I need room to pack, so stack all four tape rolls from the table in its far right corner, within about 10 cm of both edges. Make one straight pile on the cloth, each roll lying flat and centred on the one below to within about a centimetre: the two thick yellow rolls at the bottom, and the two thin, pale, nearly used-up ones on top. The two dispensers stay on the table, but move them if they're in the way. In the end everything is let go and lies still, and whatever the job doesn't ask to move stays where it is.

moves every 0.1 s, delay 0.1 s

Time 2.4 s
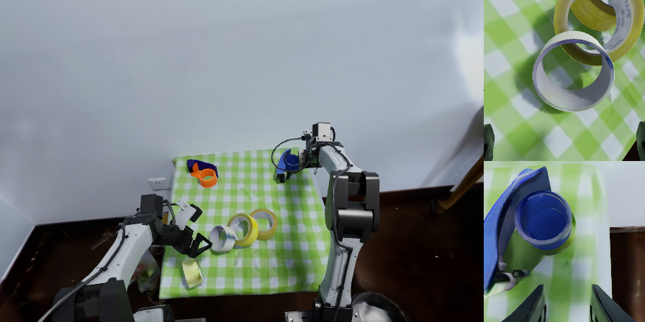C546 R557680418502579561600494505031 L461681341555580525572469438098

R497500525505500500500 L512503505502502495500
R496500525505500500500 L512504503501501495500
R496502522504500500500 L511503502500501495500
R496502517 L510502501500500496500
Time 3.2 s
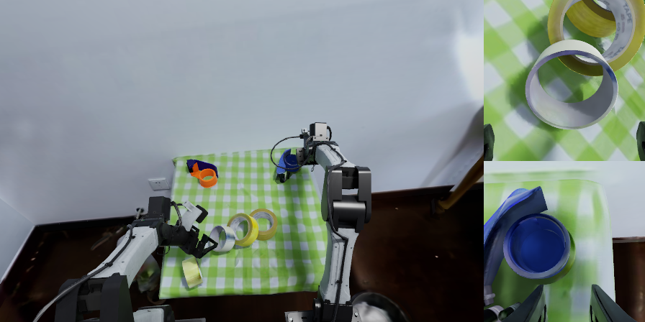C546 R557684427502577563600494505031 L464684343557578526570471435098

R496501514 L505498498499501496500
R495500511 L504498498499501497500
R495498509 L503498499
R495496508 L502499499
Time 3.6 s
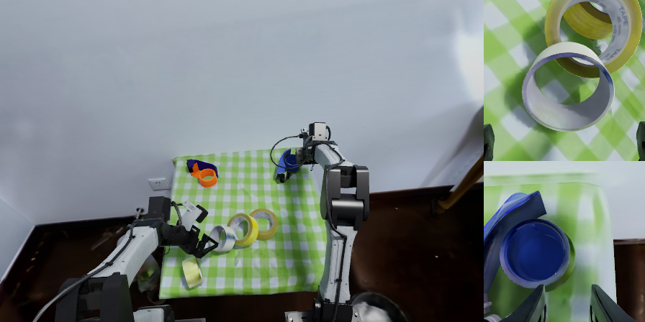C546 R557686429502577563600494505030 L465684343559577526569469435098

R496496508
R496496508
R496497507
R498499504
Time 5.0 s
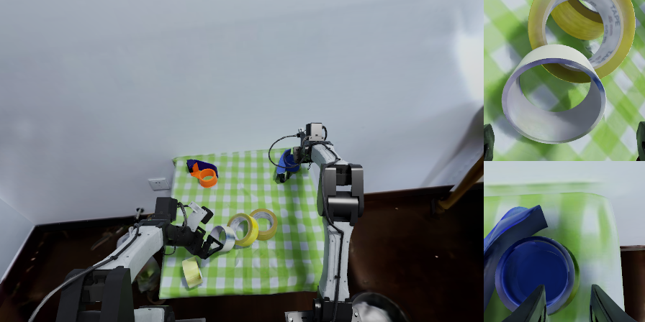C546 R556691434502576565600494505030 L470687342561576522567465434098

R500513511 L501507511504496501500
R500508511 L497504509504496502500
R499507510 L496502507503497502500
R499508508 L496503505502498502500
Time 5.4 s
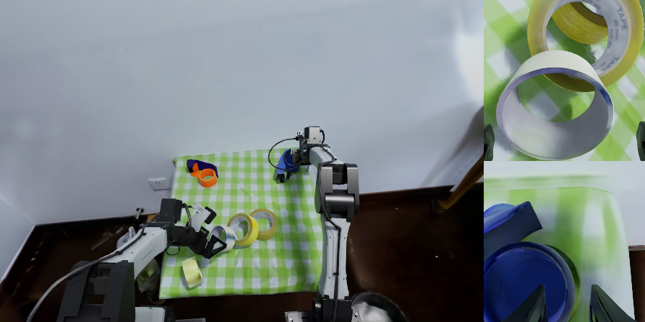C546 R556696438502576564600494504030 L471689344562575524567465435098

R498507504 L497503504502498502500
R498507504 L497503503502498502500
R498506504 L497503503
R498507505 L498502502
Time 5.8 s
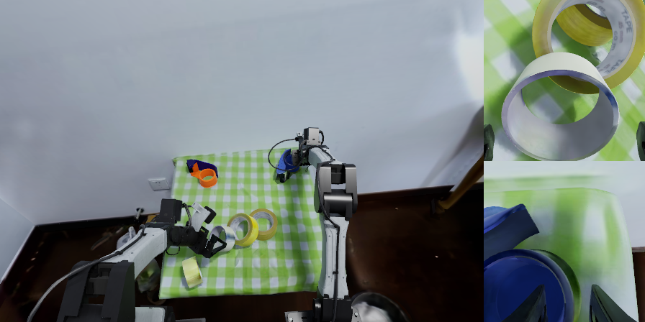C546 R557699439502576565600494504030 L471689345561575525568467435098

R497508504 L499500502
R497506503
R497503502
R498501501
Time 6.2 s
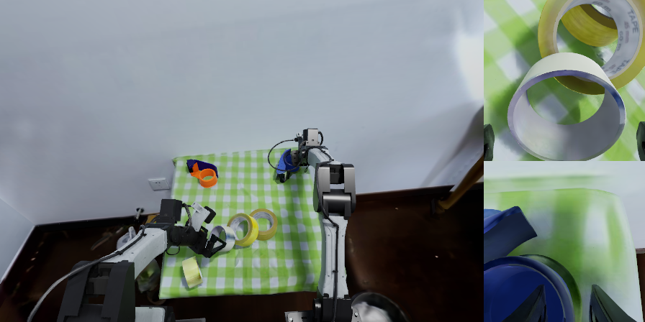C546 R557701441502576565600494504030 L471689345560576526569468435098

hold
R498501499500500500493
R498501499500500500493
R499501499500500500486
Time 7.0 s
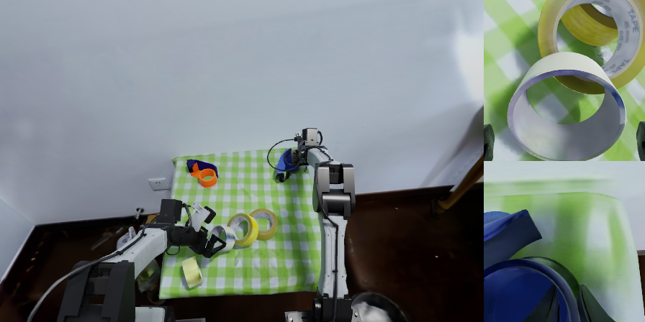C546 R556700441502576565600494504015 L471690345560576526569468435098

R500502498499500500495
R500502498
R500502498
R500502498
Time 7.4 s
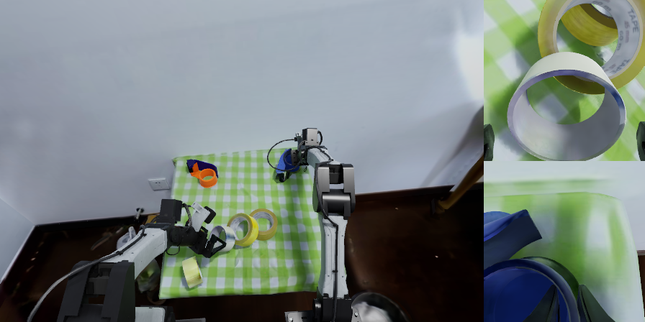C546 R556700441502576565600494504014 L471689345560576526569468435098

R500502498
R500502498
R500502498
R500502498
R500502498
R500502498
R500502498
R500502498
R500502498
R500502498
R500497498 L504505501
R500492498 L509509503
R500484499 L512514506
R500477499 L512517510
R500467499 L510517513
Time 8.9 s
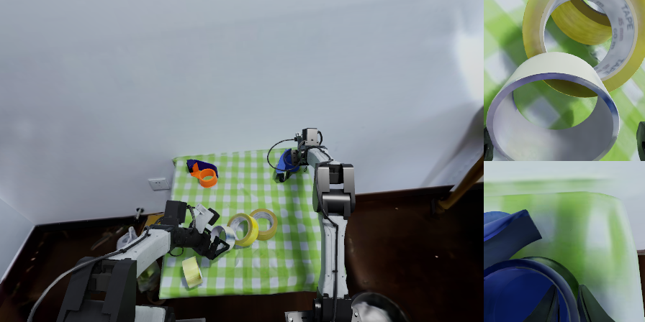C546 R556700441502576565600494504014 L474692344561576524568466434098

R500458500 L510515515
R485456503503499500490 L506509514502498501500
R470454506506497500490 L502505512502498501500
R469454509508497500490 L499502510502498501500
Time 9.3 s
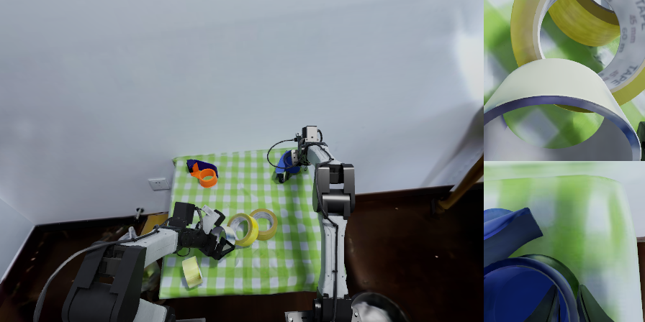C546 R555700438503581559600493504014 L477696346561576523567466435098

R461454510509495500490 L498501509502498501500
R461453510509496501490 L498501508
R460451511510497501490 L498502507
R471452512510498501490 L498501506
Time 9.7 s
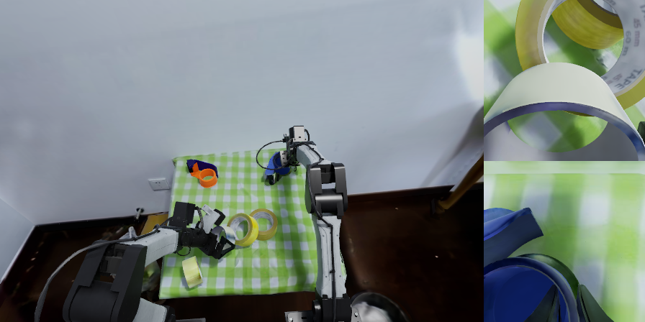C546 R543700437500582557599493510014 L477696347561576524568466435098

R469452513511498502490 L499500505501499501493
R467453513511498502490 L499499504501499500493
R461454514511497502490 L500498503501499500486
R469454515512498502490 L500498502501500500486
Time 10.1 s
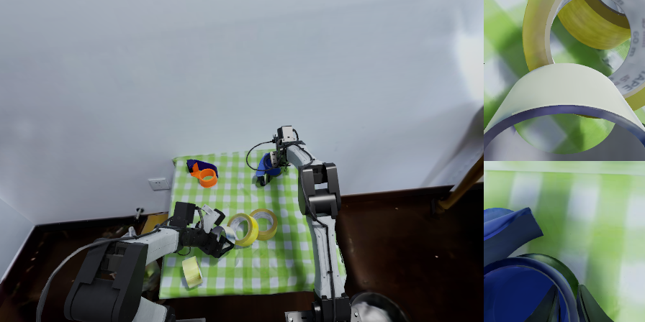C546 R532699436498582557599492514013 L477697347560576525569467435089

R465459514511497503490 L500498502501500500486
R465466513510498503490 L500498501501500500487
R462468514510498503490 L500498501501500500488
R469470515510498503490 L501498501501500500489
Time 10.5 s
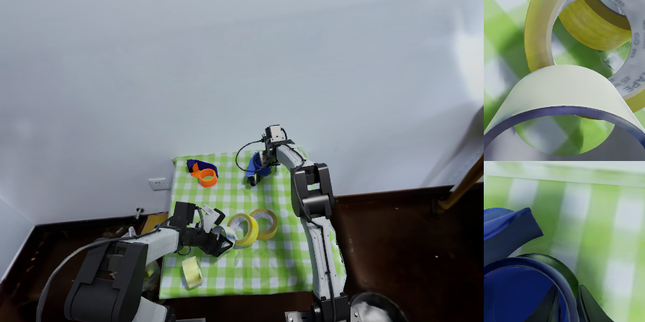C546 R521696435495581558598492518013 L477697347560576525569467436081

R471479513508498503490 L500499501501500500493
R475487512507499502490 L500498501501500500493
R477491513506500502490 L500498501501500500493
R478489513507500502490 L500498501
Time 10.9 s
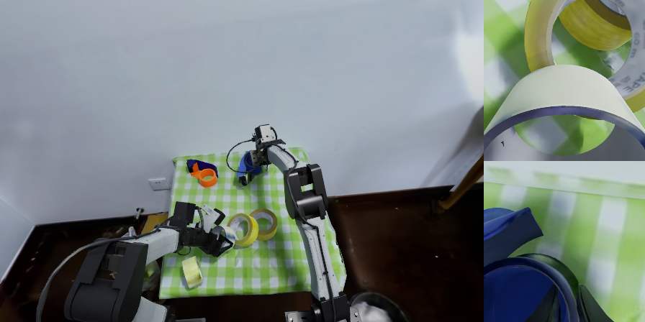C546 R512696435493580559597492522013 L477697347560576525569467436081

R480485514508500503490
R486481514508500503490
R490481516508501503490
R492483517508501503490
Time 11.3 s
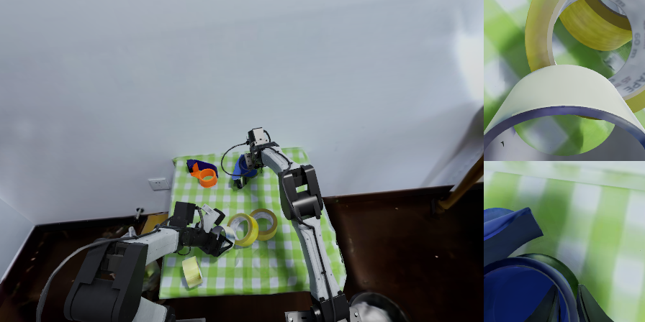C546 R506698434493581558597492523013 L477697348559576526569468436081

R491485517508501503490
R489486516508501503490
R488485516509501503490
R489484516509501503490
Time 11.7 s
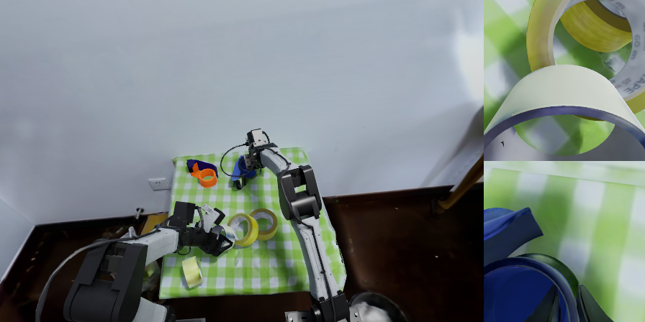C546 R506700434493581558597492523013 L477697348559576526569468435081

R491484516508501503490
R494484515508501503490
R495484515508501503490
R496484514507500503490
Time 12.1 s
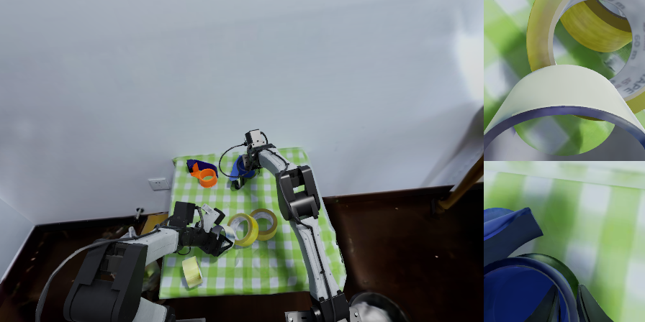C546 R504700435493580559597492522013 L477697348559576526569468435081

R495484514507500503490
R496485513507500503490
R496485511506500503490
R497488507504500502490
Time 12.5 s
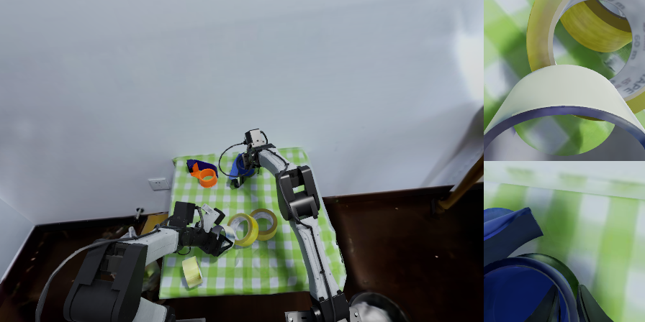C546 R504699437492578562597492522013 L477697348559576526569468435081

R498491504
R500495502
hold
hold
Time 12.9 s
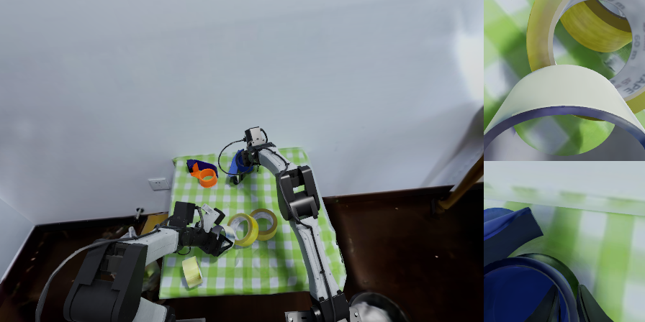C546 R503696439492576564597493521013 L477697348559576526569468435081

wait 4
R500504499 L500495500
R500508500 L500491500
R500511500 L500483500
R500513500 L500479499
R500516499 L500476498
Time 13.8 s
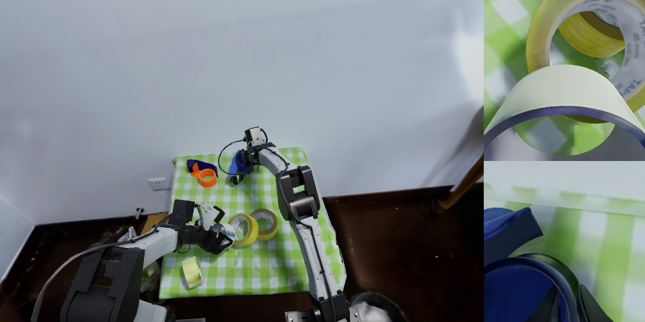C546 R503696439492576565597493521013 L477693349560575528569469435081

R501518499 L500475496497500500490
R501517498 L494484501493499505490
R501517497 L488492506490498510490
R501516496 L481501513487496516490
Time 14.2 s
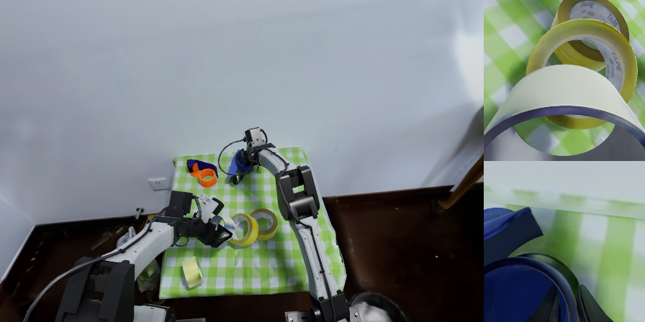C546 R503697439491575566597493521013 L477683351559575528569470434081

R501515496 L476510515485495521490
R501515496 L472516514483495524490
R501515496 L471518514483495525490
R501513496 L470520514483496526490
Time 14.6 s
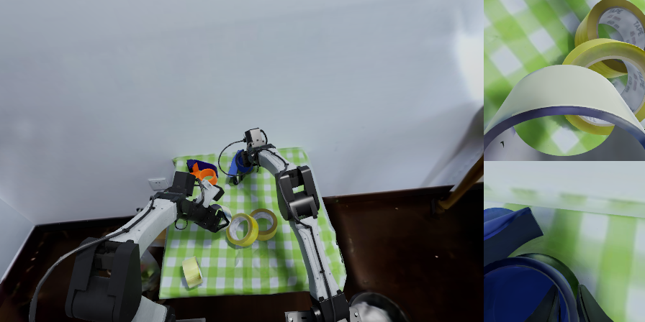C546 R503698439491575565597493521013 L473680359547585523576474440081

R501509498 L469521513483496527490
R500504499 L468523512483496527490
R500504499 L467524511483495527490
R501504499 L468526509482495527490
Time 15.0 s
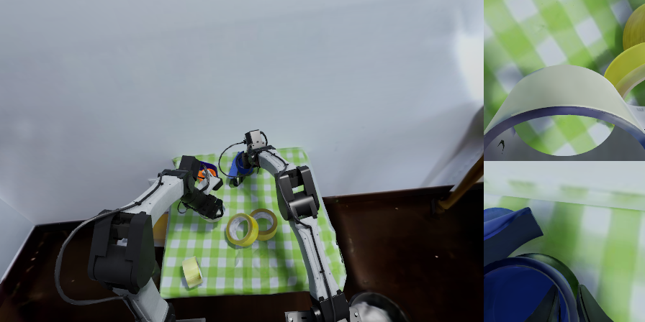C546 R503700439491576565597493521013 L467682368527595514583484447081

R501504499 L470527508482496527490
R500504499 L476522500485497521490
R501504499 L477522497488497517490
R500504499 L478520495490497514490
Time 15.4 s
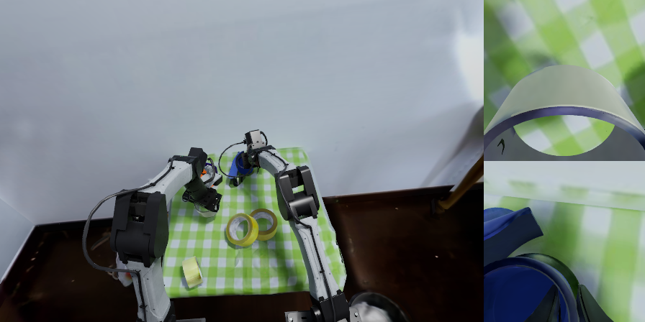C546 R503700439491576565597493521013 L462687375509600504586495450081

R500504498 L480521499491497512490
R500504498 L482521501492497511490
R501504498 L484518498493498509490
R501504498 L486517497494498508490
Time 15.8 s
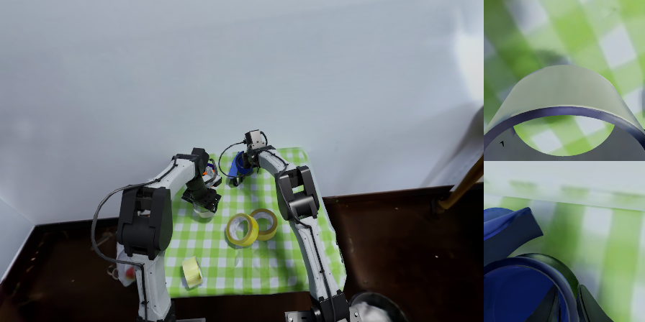C546 R503700439491576565597494521013 L460691377502600500587498451081

R501503498 L487517496494498506490
R501503498 L487518496494498506490
R501503498 L487519497495498505490
R501503498 L488519497495498505490
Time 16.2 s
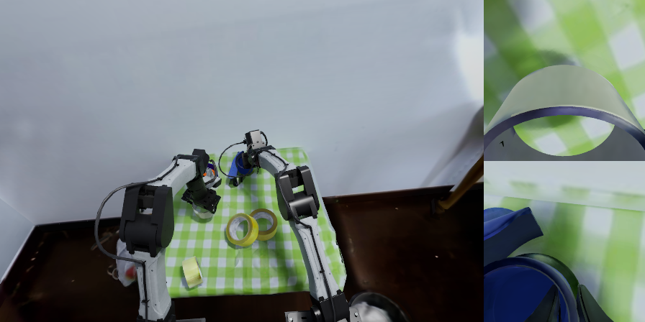C546 R503700439490576565597494522013 L458693377501600498587499451081

R501503498 L489517496496499505490
R501503498 L489515495495499505490
R501503499 L490514494495499505490
R501503499 L490514493495499505490
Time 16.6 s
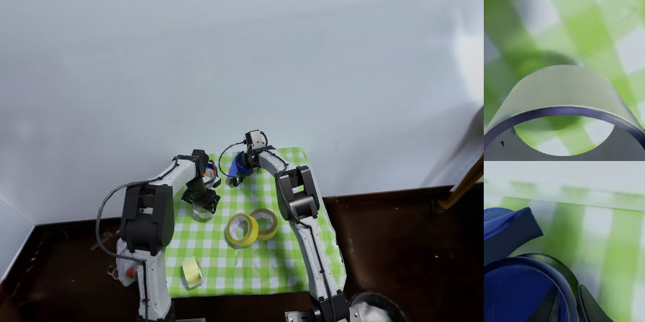C546 R503700439490576565597494521013 L458694378501600499588499452081

R501503499 L490514493495499505490
R501503499 L490514493495499505490
R501503499 L491512493495499505490
R501502499 L493508493496500503490
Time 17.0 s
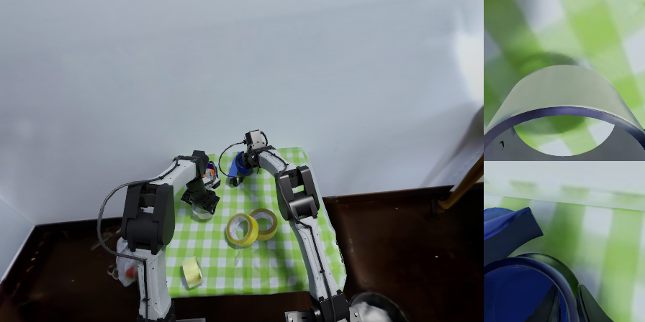C546 R503700439490576565597494521013 L457696378498600497588500452081

R501502499 L496504495497500502490
R501502499 L498501496
R501502499 L499501496
R501502499 L500501497
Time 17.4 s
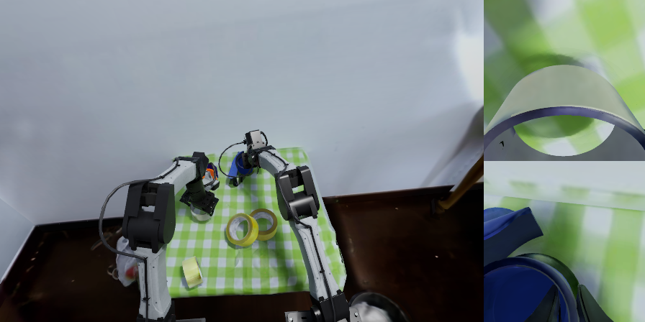C546 R503700439490576565597494521013 L455697377496600496588501453081

R501502499 L501501498
R501502499
R501502499
R501502499
R500502499 L501504500
R501502499 L501507501
R501502499 L501508501
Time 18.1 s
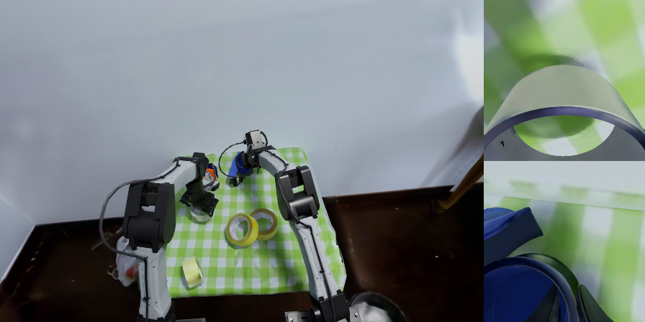C546 R503700439491576565597494521013 L455698377496600494588501453081

R500502499 L501509502
R501502499 L501509503
R501502499 L501507503
L501507504
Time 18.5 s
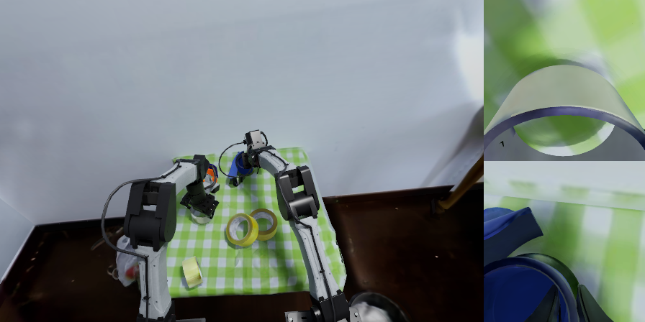C546 R503700439491576565598494521013 L455700376496600493588500453081

R500502499 L501507503
R500501499500500499517 L501505504
R500501499500500499517 L501504503
R500500499500500500514 L501502504
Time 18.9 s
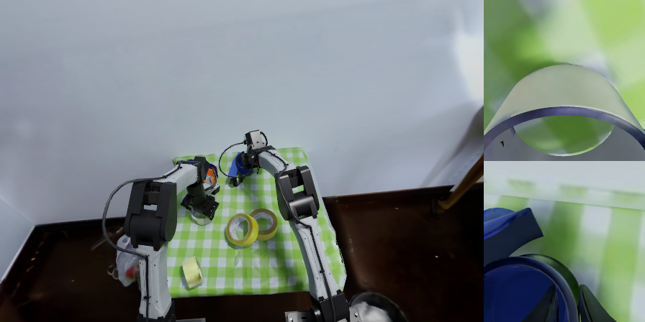C546 R503700439492576565598493521022 L455702376496600493588500453081

R498497499 L501501503
R499497499 L501501503
R499497499 L501501502
R498497499 L501500502
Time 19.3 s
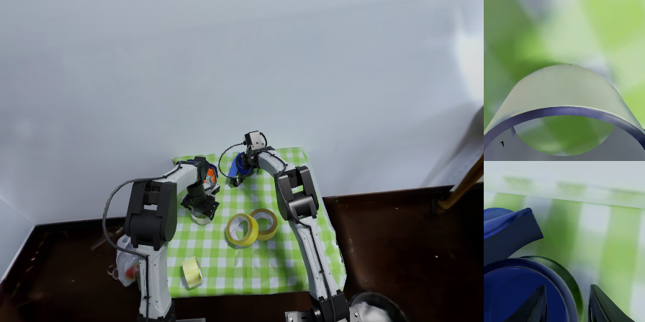C546 R503701439493576565597492521029 L455702377496600494588501453081

R498497499
R499497499
R499497499
R500497500
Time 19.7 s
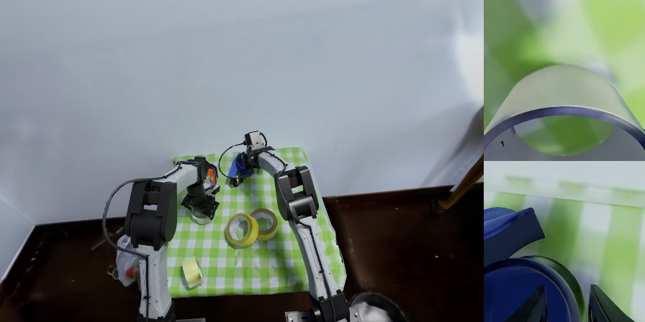C546 R503701439492576564597492521029 L455703377496600494588501453081

R500496500
R500496501
R501496501
R501496501
R501496501
R500496500
R500496500
R500497500
R500497500 L500500500500500500518
R500497500 L500500500500500500518
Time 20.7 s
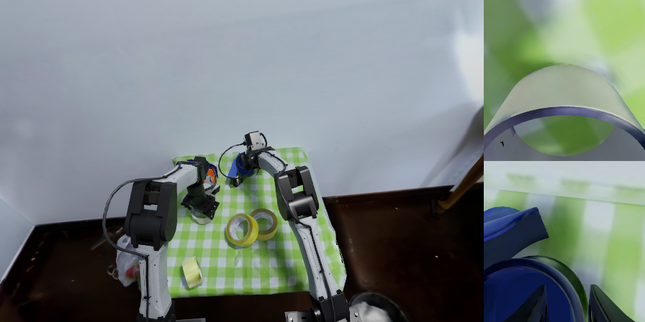C546 R503701438491576564597493521029 L455703377496600494588501453083

R500497501 L500500500500500500513
R500497501
R500497501
R500497501
R500497501
R499497501
R499497501
R500497501
R500497501
R500497501
R499497501
R499497501
R500497501
R500497501
R500497502
R499497502
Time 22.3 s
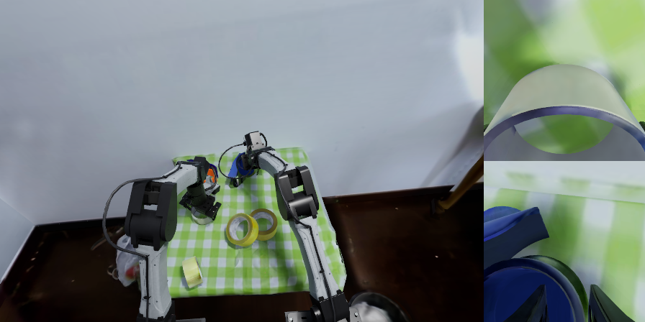C546 R503701438492577564597493521029 L455703377496600494588501453097

R499497502
R500493500 L500495500
R500489498 L500491500
R501482495 L500483500
R501475493 L500474501
R502465493503500501500 L500464503
R501457493505500501500 L500456504
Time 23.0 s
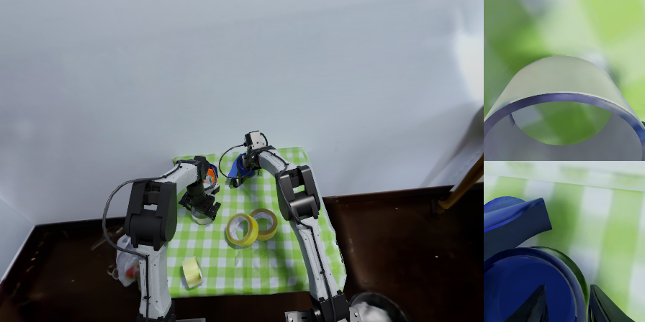C546 R504700435493579560597493522029 L455701376496600492588500453097

R500450494506500502500 L500449502
R500447492506500502500 L500444501
R498453483506498499500 L494446493506496499500
R496462473506496495500 L488449485509492498500
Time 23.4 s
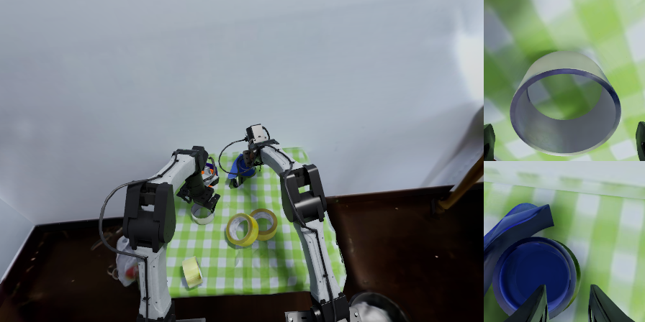C546 R505689430492579561597493522029 L456689378496600494588501453097

R494475478506496495500 L488462484507492499500
R491479478507494494507 L485468483508489498500
R490481476509494493507 L483474482509488498500
R492481471509494491500 L480476478510486498500
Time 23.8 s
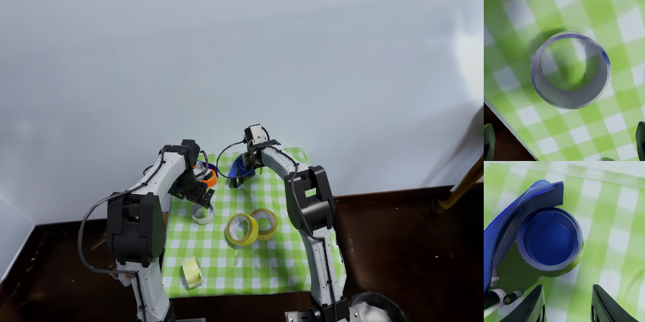C546 R505684419494580559596488526034 L452678373497600501591503459097

R490475471512493491505 L479469480513485498500
R488470474514493492505 L479467484516485498500
R490473475514493492500 L479470484515486497500
R490475475513494492505 L478472483515486497500
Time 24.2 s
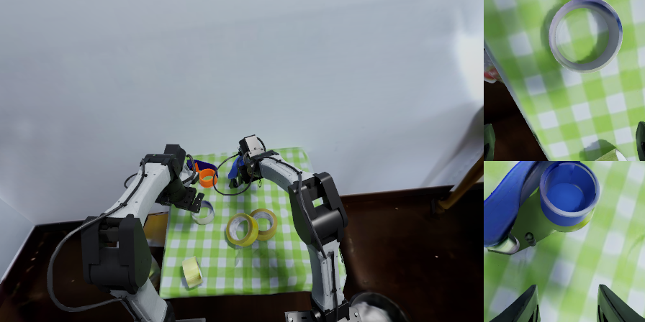C546 R504682404498580560592478534040 L445671363498599510596505472097

R490478474512494492505 L478473483515486497500
R490480474512494492500 L479474483514486497500
R491481472512494492500 L480474483515486497500
R491482471512495492500 L480474483515486497500
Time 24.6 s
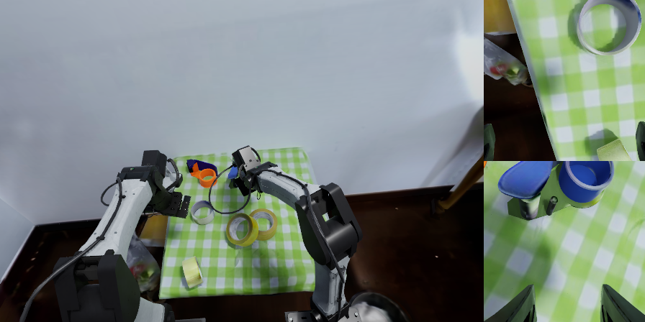C546 R502680390500578562586468540044 L437663355497598522599507486097

R491482472511495492500 L480475482514487497500
R491483472511495493508 L481476483513489497500
R492484470511495492507 L482478484511491497500
R494487469510496492500 L484481483509493497500
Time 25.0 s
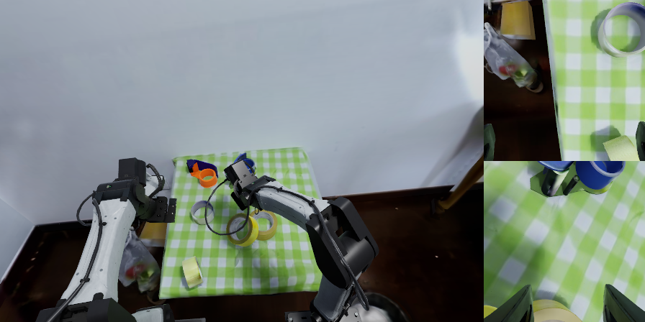C546 R499678377502575566579458545049 L429656348494594533600506501097

R494489468509496491500 L488484485506497498500
R495490467508496491500 L492487487503500498500
R496492468508497492500 L495489490502502499500
R498493480507499495500 L498490494502502499500
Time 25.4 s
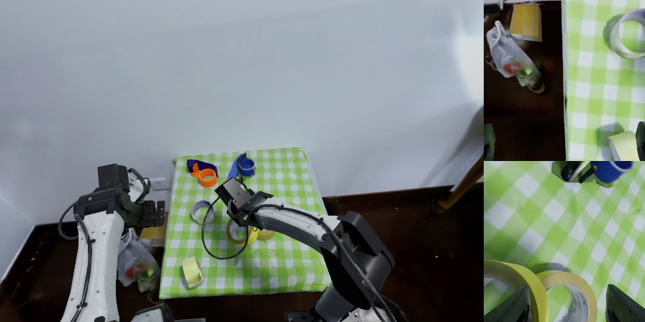C546 R497677364504572569570448550051 L424653342493593536600505508097

R500494484507501497500 L500489499504503500500
R499495487506502498500 L502488502505503500500
R498495485506502499500 L501487503506502500500
R497494487506502500500 L501487503505501500500
